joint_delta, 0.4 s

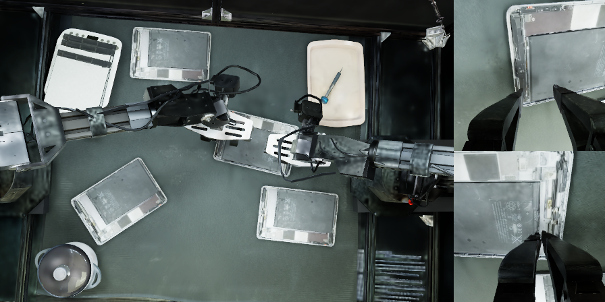R joints -13 -3 49 1 39 90, 50 -206 29, 1 6 -100, -21 -97 -6, 0. L joints 15 34 -9 -14 54 -56, 88 -54 42, -14 -25 -96, -20 -94 28, 31. Camera 6 -12 840, 7 -6 -100, 0 -100 6

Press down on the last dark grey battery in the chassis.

R494505500498505501500 L500500500500500500499
